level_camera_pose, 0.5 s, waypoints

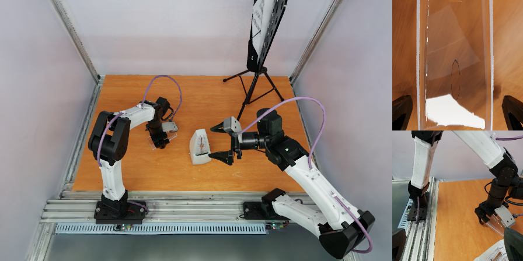R 65 628 332, -96 27 9, 10 2 99, 92. L -168 920 498, -1 100 -1, 46 -1 -89, 85. Camera 942, 1 86 51, 100 -1 0
R516657333404527509510502599092 L458730374499600499546499411085

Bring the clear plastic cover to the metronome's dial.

L458730374499600499546499411076
